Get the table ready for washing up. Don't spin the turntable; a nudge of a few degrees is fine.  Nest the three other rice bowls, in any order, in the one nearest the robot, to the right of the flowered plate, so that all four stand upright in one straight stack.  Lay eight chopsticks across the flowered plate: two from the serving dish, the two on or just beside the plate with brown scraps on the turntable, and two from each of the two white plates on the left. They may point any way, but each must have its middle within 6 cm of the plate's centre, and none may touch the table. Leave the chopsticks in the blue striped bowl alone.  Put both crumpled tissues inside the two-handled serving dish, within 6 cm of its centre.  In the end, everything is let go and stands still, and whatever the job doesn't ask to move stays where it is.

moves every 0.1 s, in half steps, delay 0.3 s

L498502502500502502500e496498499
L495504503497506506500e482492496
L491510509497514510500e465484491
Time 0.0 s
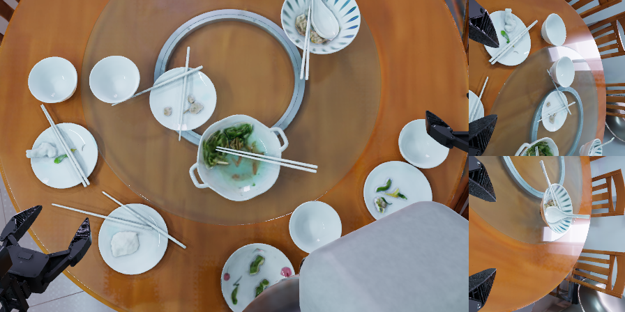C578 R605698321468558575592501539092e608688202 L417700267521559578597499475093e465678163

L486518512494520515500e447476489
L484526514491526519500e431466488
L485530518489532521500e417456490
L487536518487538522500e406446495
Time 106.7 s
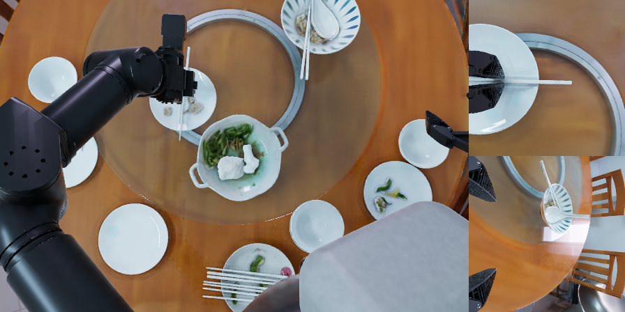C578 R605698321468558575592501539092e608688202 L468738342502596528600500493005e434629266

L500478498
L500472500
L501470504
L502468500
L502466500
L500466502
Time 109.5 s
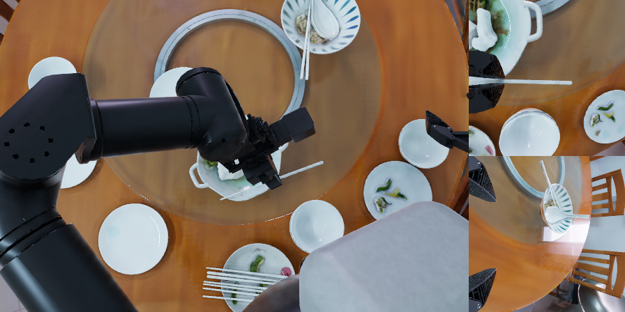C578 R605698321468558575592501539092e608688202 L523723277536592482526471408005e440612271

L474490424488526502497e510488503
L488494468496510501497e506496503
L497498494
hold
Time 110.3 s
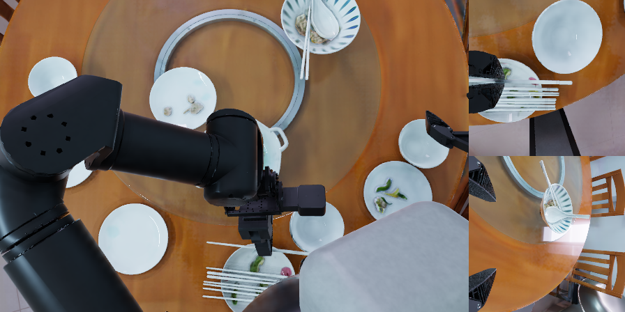C578 R605698321468558575592501539092e608688202 L518720244523587456490457410005e444607273

L497528481
L499526482
L499526482
L500528484
L500524486
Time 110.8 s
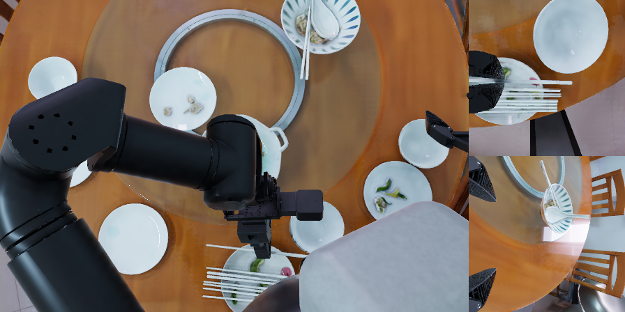C578 R605698321468558575592501539092e608688202 L517724242523587456490457410005e444610273

L500524486
L498526486
L498528484
L498528484
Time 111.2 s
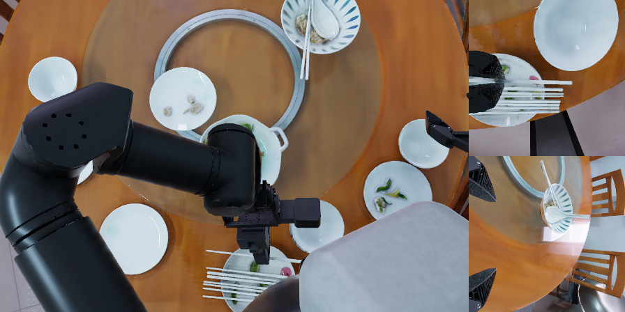C578 R605698321468558575592501539092e608688202 L517729239523587456490457410005e445614274

L500528486
L498526486
L498524486
L500522486
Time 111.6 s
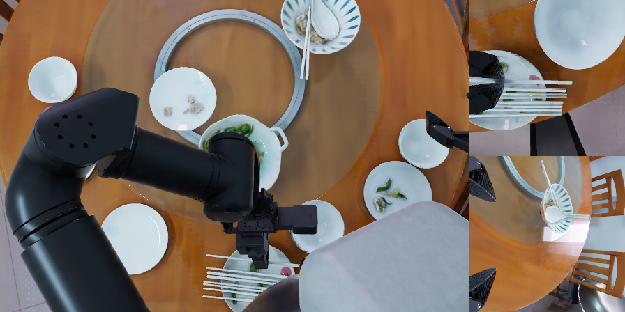C578 R605698321468558575592501539092e608688202 L517734236523587456490457410005e445618274

L500522488
L501514494498500500514
L501506496498500500511
L502502500500500500508
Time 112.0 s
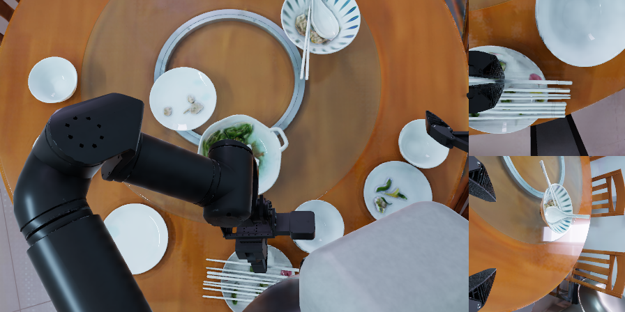C578 R605698321468558575592501539092e608688202 L516738234523587456490457410005e446622274

L500500498
hold
hold
hold
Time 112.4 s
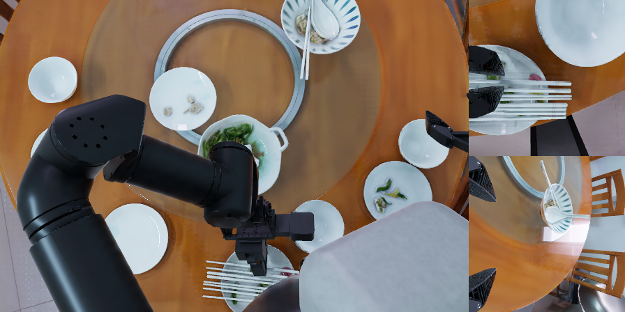C578 R605698321468558575592501539092e608688202 L516739233522587455490456411014e446623274

L501490504
L501480510
L504474517
L502478514
L502478512500500498530
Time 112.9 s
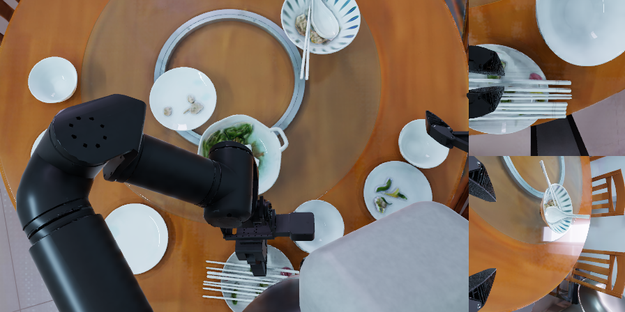C578 R605698321468558575592501539092e608688202 L516738233522587455490456411014e446622274

L502476512500500500530
L504472515500500500523
L504472517500502500509
L502472516
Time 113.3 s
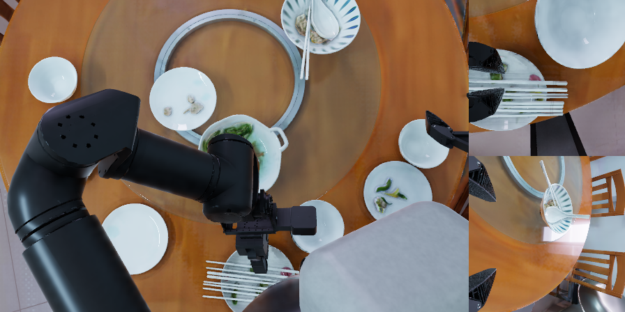C578 R605698321468558575592501539092e608688202 L516734236523586455490456411028e446618274

L502482512
L503482510
L502476512
L504472517
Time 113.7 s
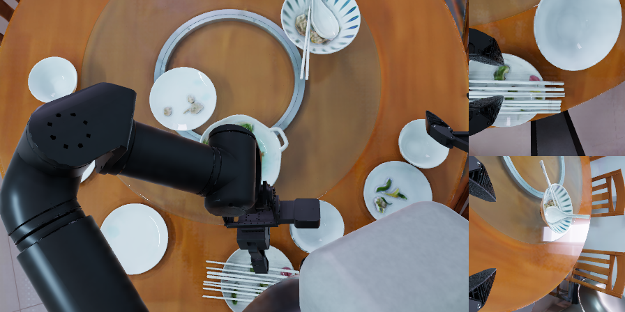C578 R605698321468558575592501539092e608688202 L517729239522587455490456411044e446614274

L504472517
L502472514
L502480512
L501492506
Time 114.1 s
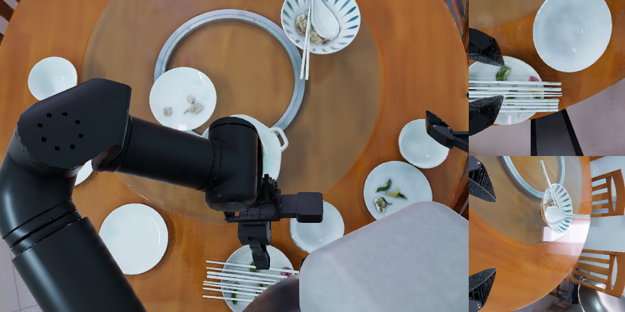C578 R605698321468558575592501539092e608688202 L517724241522586455490456411044e445610274

hold
hold
hold
L507502519503496496500e489504494
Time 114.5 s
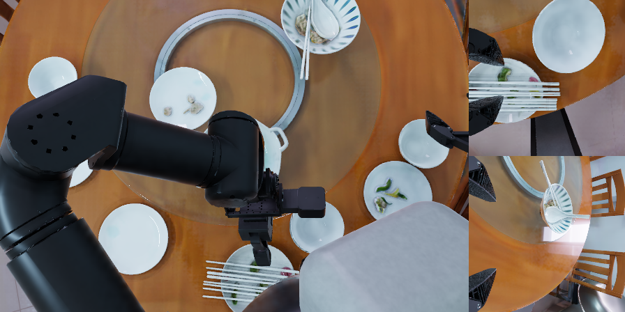C578 R605698321468558575592501539092e608688202 L517721243522587455489456411044e444608273

L522506576514486488500e470516486
L533512656527472480500e445530472
L512512732538458475500e425544457
L456508785548446476500e412552439
L370506807552438487500e404556420
L394504683529460496500e443536448
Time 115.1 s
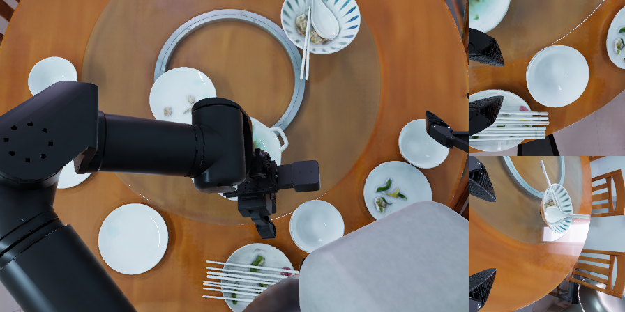C578 R605698321468558575592501539092e608688202 L521723265535589471497470405044e437612269

L334504665528456502500e446532438
L232504687541446512500e434534412
L272506632527456512500e449522430
L256504573520460517500e459518432
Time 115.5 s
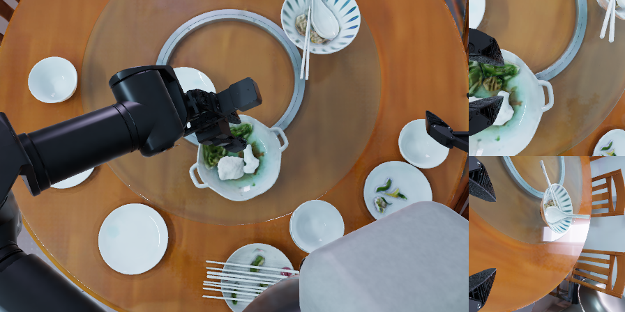C578 R605698321468558575592501539092e608688202 L502724313545588511528498404044e422621256

L189494558524456528500e457518415
L245498531515462522500e467510433
L291496491510470518500e477506444
L296486484509476521500e479502447
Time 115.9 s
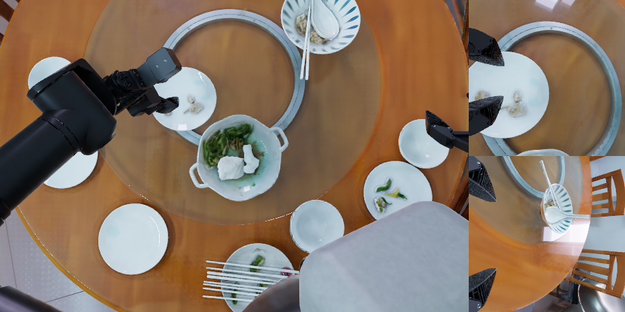C578 R605698321468558575592501539092e608688202 L451724339527587542553523419044e413625243

L304490471505474521500e483500451
L428496484501490506500e493500481
L492498499
hold
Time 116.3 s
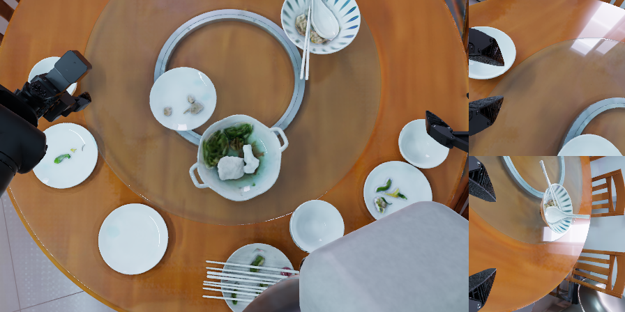C578 R605698321468558575592501539092e608688202 L404723338502586552565538434044e407626231

hold
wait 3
L500512500500500500486
L500524500500500500487
L500532500500500500490
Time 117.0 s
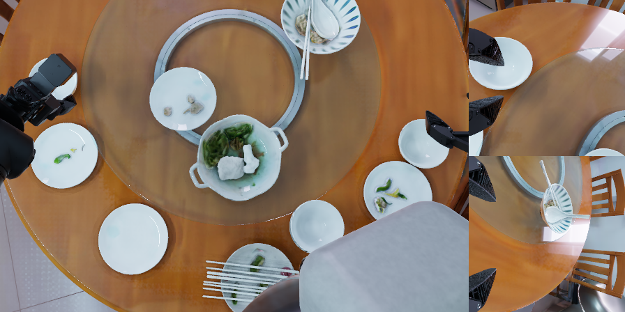C578 R605698321468558575592501539092e608688202 L399722337500585552566539436044e407627229

L500534498
L498532498
L498532498
L498522498
